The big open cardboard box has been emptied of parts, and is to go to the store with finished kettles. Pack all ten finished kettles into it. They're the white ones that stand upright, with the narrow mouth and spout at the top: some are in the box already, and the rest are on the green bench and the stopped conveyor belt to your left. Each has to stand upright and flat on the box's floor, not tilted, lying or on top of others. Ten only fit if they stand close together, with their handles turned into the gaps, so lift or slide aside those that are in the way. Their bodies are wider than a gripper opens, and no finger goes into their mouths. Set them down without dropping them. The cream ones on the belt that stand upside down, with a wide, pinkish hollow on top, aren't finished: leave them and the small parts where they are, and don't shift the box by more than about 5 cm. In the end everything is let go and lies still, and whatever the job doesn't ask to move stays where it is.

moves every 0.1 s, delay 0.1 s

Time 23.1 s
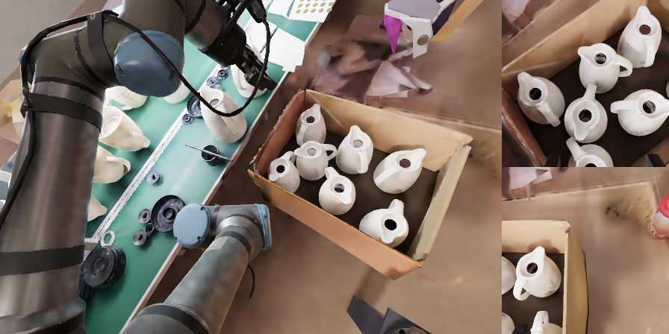C563 R616586268525587543584503445087 L491602348542590512526501403057

L568580466500549503500
L568581466500549503500
L567581466501548504500
L566581466502549504500
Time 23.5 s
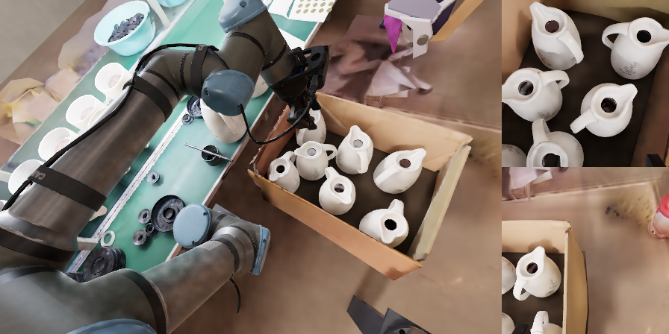C563 R616586268525587543584503445087 L516631335538592486464500407057

L566581466502549503500
L566580467503549502500
L567580468503548502500
L567581468503549502500
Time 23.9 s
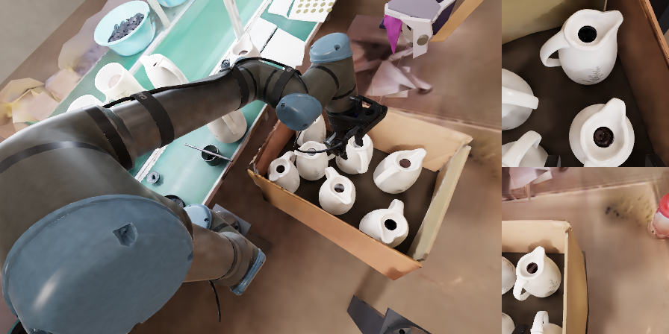C563 R616586268525587543584503445087 L541661322520593470416500446057

L566581468503549501500
L566581468503549500500
L566580468504548500500
L561574472503544500500
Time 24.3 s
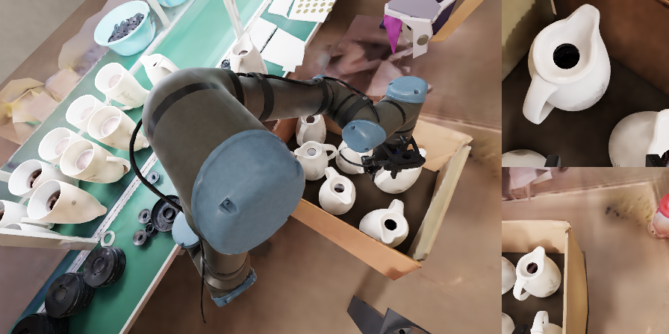C563 R616586268525587543584503445087 L565691310499595468400500506057

L554568475503539499500
L537549483502527499500
L524533488501518499500
L510514495501508500500
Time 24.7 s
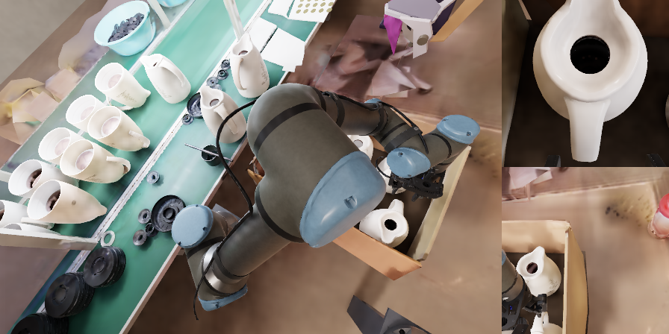C563 R616586268525587543584503445087 L583713301487596475413500549057

L505506498500503500500
hold
hold
hold
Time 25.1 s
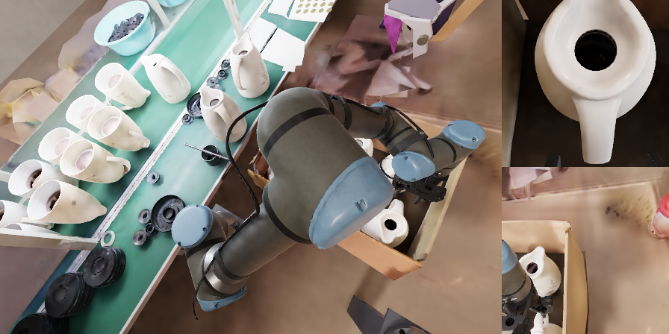C563 R616586268525587543584503445087 L585715300486596476415500553057

hold
L499509499
L498516497
L496530493
L494538490
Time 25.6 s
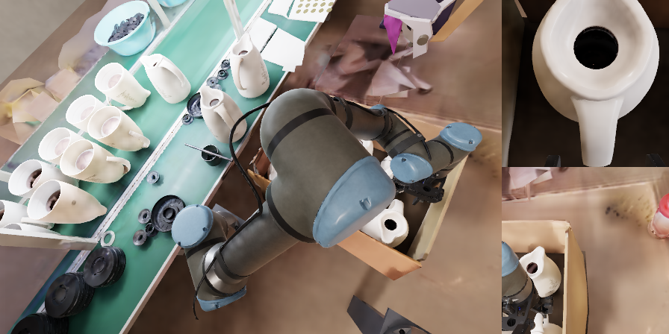C563 R616586268525587543584503445087 L585719300486596476415500553057

L494542489
L494539490
L495528492
L496519494
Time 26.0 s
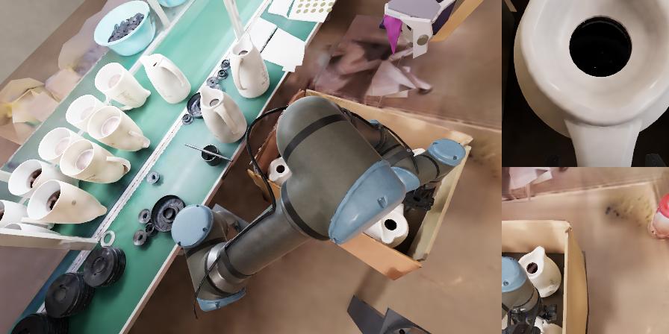C563 R616586268525587543584503445087 L583733297486596476415500553057

L498508497500501500484
L499505498500501500484
L500501499500500500460
L500501499500500500460
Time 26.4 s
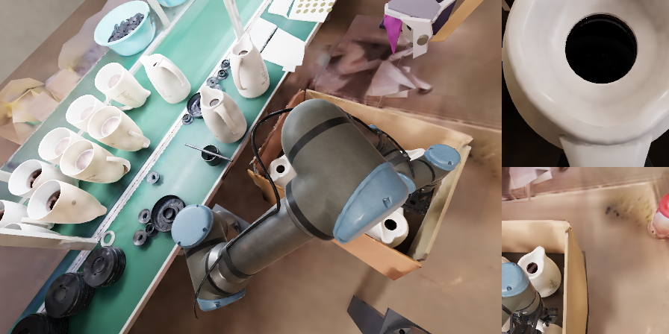C563 R616586268525587543584503445087 L582736296485596476415500553041

L500500500500500500461
L500500500500500500473
L500499500500500500473
L500500500500500500473
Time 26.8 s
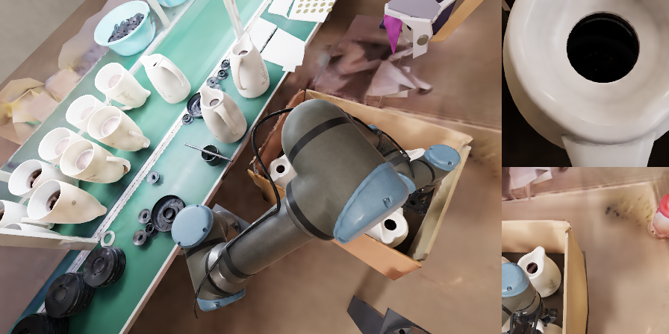C563 R616586268525587543584503445087 L582736296485596476415500553027

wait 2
L500492500
L500485500
L500485500500499500490
L500491501500498500490
L496497502500489500490
L493497503500482500490
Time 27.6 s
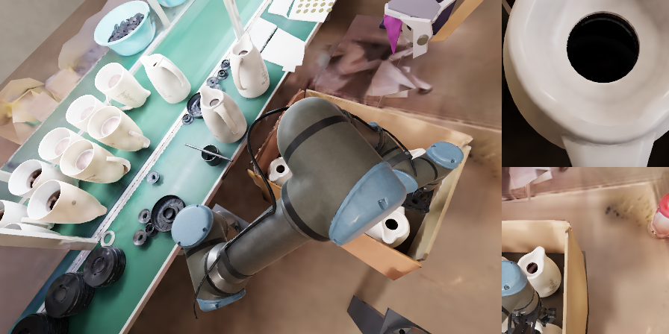C563 R616586268525587543584503445087 L581733296486596476414500551027

L488498503500469500490
L486498502500463500490
L482498497500458499490
L481498494501458499490
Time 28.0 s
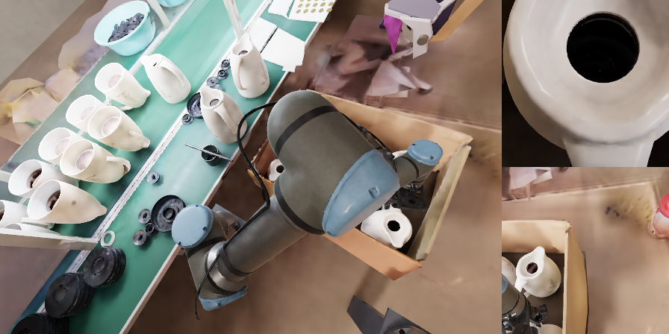C563 R616586268525587543584503445087 L577733296495596472401500515027

L484498492501465499490
L488498493500472500490
L495503494500485500490
L498508496500492500490
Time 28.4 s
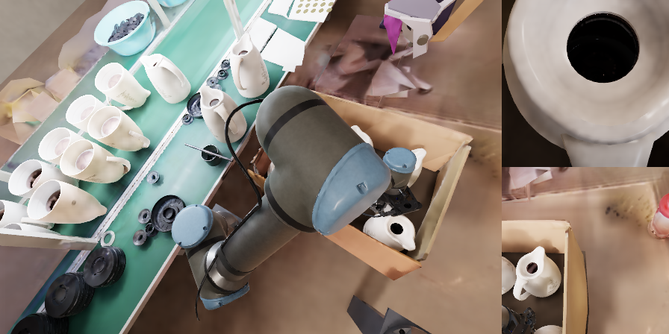C563 R616586268525587543584503445087 L571733294507596473404500473027

L502510499
L502509500
L501505500
L502502500
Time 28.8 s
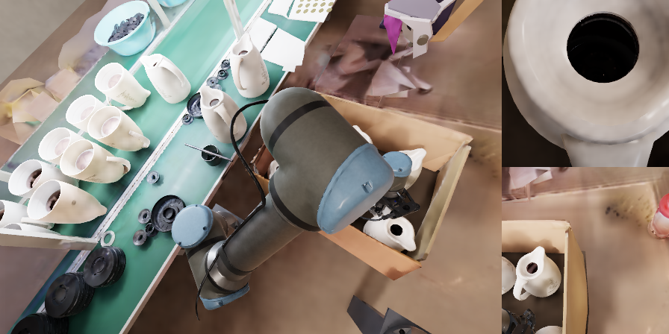C563 R616586268525587543584503445087 L571736293508596474405500469028

hold
hold
L501500500500500499519
L501500500500500499519
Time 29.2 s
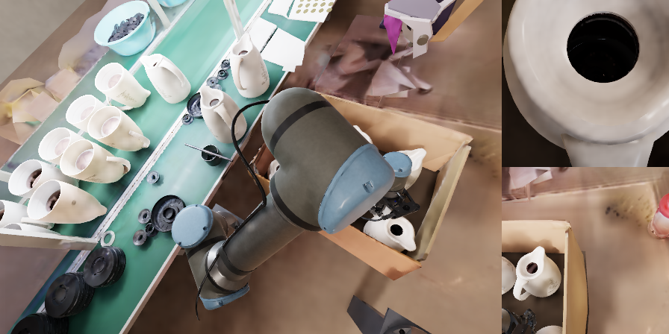C563 R616586268525587543584503445087 L571736293508596474405500469028

L500500500500500500519
L499500500500500501514
L499491500
L500482500
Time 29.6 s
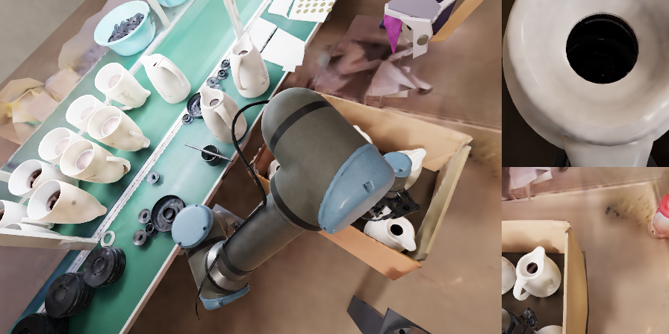C563 R616586268525587543584503445087 L571736293508596474405500469047

L500459500
L500444500
L501440503500497499510
L501449505500493499510
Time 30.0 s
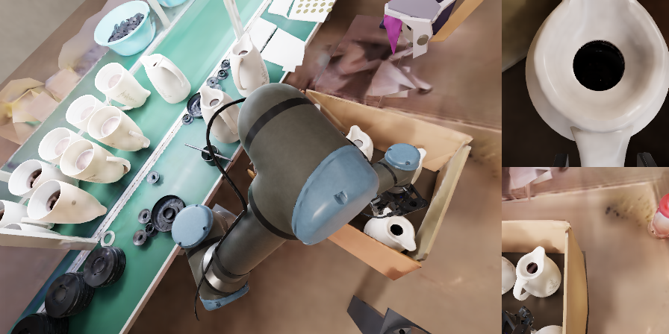C563 R616586268525587543584503445087 L571721293508596474405500469047

L503469512500482500510
L504484518500474500500
L505497526500463500500
L506498531500458500500
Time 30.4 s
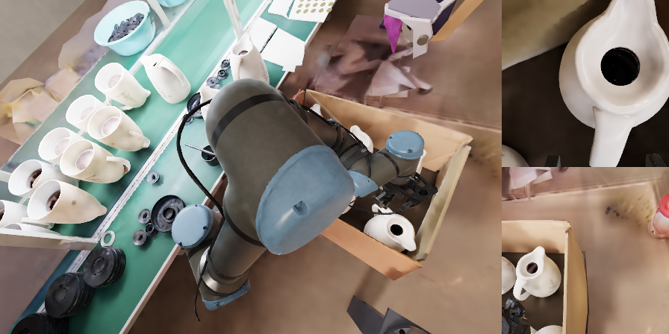C563 R616586268525587543584503445087 L572711298515596477415500447057

L507499533500454500500
L506500533500454500500
L506501533500454500500
L506500533500453500500
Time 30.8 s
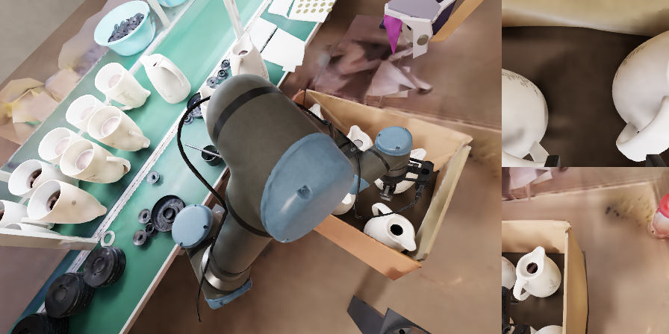C563 R616586268525587543584503445087 L575710310525596489458500409057

L506500533500453500500
L506500534500454500500
L506503530500460500500
L505506526500464500500
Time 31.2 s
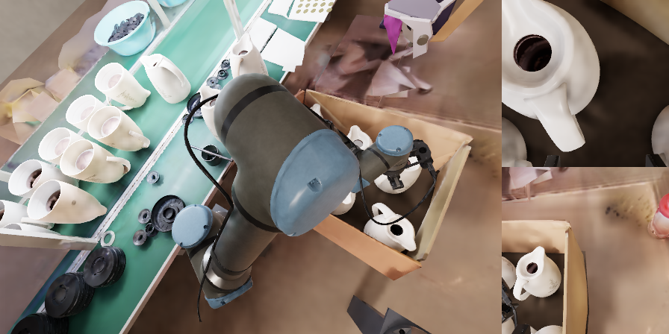C563 R616586268525587543584503445087 L577710322527596505516500401057

L503512518500475500500
L502516512500484500500
L501512505500494500500
L501505503
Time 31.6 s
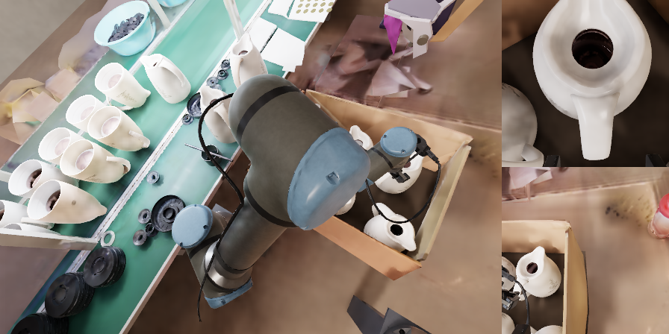C563 R616586268525587543584503445087 L578715328524596512545500411057

hold
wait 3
L502508501
L504516502
L508530504
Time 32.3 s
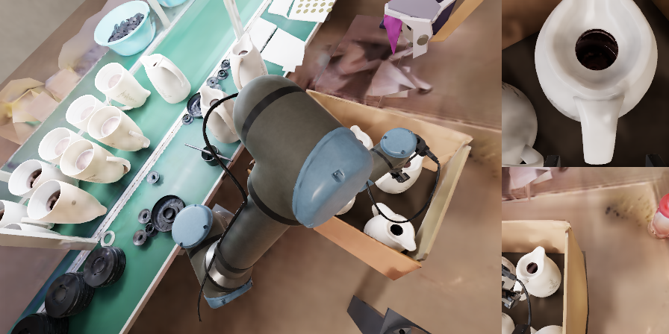C563 R616586268525587543584503445087 L579717328524596513546500411057

L510537505
L510541505
L509538504
L507528503
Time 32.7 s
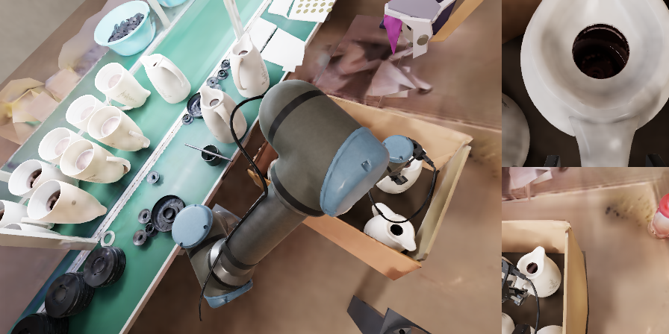C563 R616586268525587543584503445087 L582730330524596513546500411057

L505519502
L502508501501500500484
L501503500501500500484
L500500500500500500460
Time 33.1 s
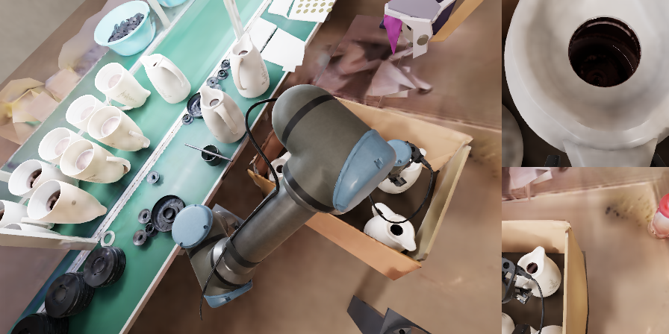C563 R616586268525587543584503445087 L584736331524596513546501411049

L499500499500500500460
L499500499500500500460
L500499500500500500473
L500499500500500500473
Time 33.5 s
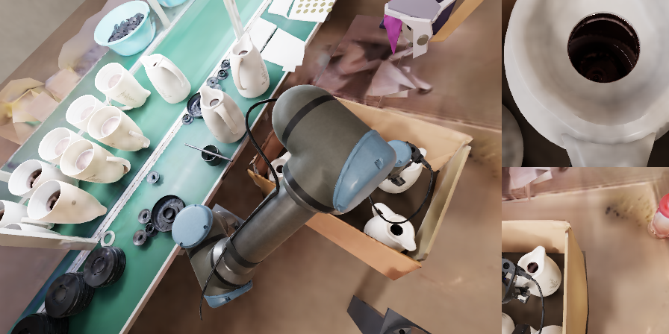C563 R616586268525587543584503445087 L584736331524596513546501411027

L500499500500500500473
hold
hold
L500492500
L500484500
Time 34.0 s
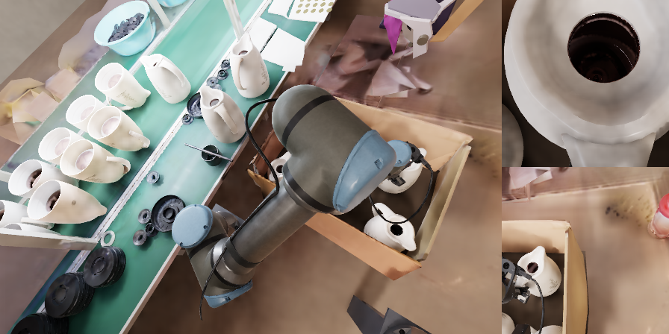C563 R616586268525587543584503445087 L584736331524596513546501411027

L500485498
L501491497500502500490
L499498485500507500490
L497498475500511500490
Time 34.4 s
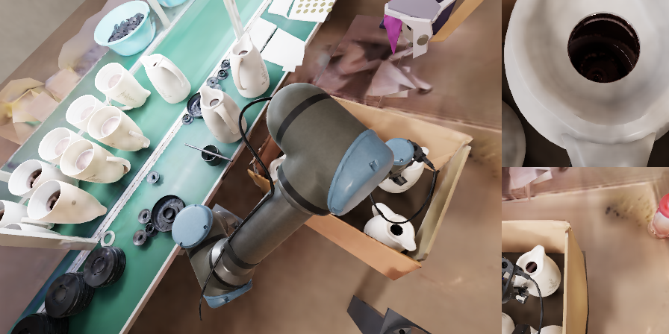C563 R616586268525587543584503445087 L583732330524596513545501410027

L496499462500516500490
L496498457500518500490
L498499459500518499490
L498499465500515499490
